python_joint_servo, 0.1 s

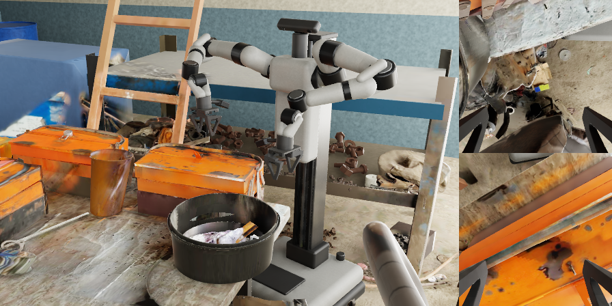R joints -26 92 -19 -142 -13 -42 -74, 314 -190 279, 1 9 -100, 18 98 9, 85. L joints -56 74 -70 -139 -5 55 -61, 332 191 216, 3 0 -100, -100 -1 -3, 89. Camera 1678 1152 887, -70 -63 -34, -67 75 0
right.servo_j([-0.453, 1.613, -0.330, -2.475, -0.233, -0.733, -1.293])
right.gripper.move(0.085)
left.servo_j([-0.978, 1.287, -1.227, -2.422, -0.086, 0.955, -1.057])
left.gripper.move(0.089)

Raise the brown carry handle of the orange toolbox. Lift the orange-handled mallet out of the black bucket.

right.servo_j([-0.460, 1.813, -0.372, -2.485, -0.217, -0.618, -1.046])
right.gripper.move(0.071)
left.servo_j([-1.006, 1.227, -1.137, -2.301, 0.014, 0.981, -1.069])
